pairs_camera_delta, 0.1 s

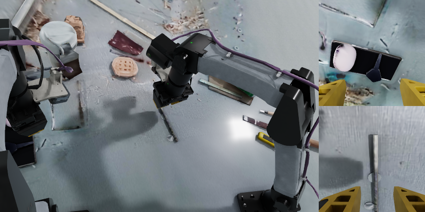R 22 -11 753, -22 47 85, 89 -26 37, 31. L -308 24 567, -23 46 86, 57 78 -26, 55. Camera 697, 23 -46 -86

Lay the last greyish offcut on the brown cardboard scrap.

R: position x=-2 y=+2 z=+7 rotation rx=+0.4 ry=+0.4 rz=-0.1 grip=-1 | L: position x=+3 y=-2 z=-3 rotation rx=-0.2 ry=-0.5 rz=-1.1 grip=+1
